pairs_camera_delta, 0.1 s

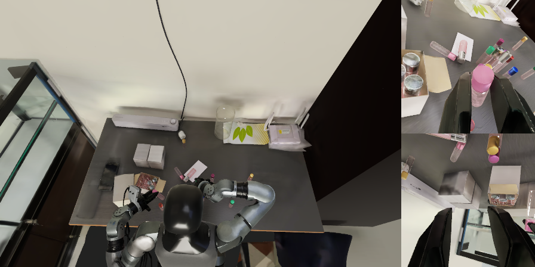R -33 223 946, -49 -1 87, -54 79 -29, 31. L -205 266 954, 67 -39 63, 73 20 -65, 17. Camera 1103, 1 -56 -83

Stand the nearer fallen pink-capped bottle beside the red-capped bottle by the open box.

R: position x=+8 y=-1 z=-1 rotation rx=+0.5 ry=-0.1 rz=-0.3 grip=+1 | L: position x=-16 y=+7 z=-4 rotation rx=+1.6 ry=-7.9 rz=+1.7 grip=-15
